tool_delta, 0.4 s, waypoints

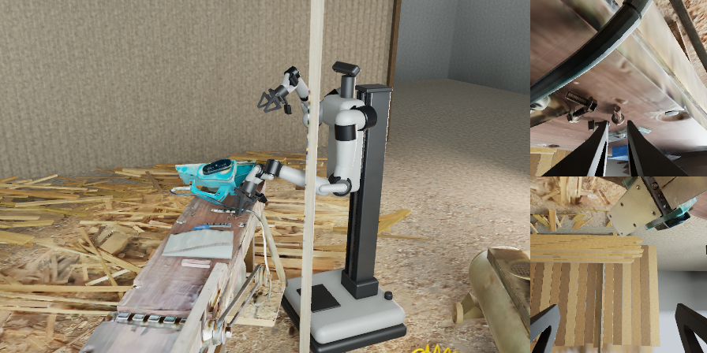R -10 446 2144, -75 60 -26, 34 2 -94, 89. L -106 792 1741, -38 85 -35, 67 0 -74, 16. Camera 818, 0 34 94, 100 0 0

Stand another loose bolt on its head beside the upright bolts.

L506500510500501500499
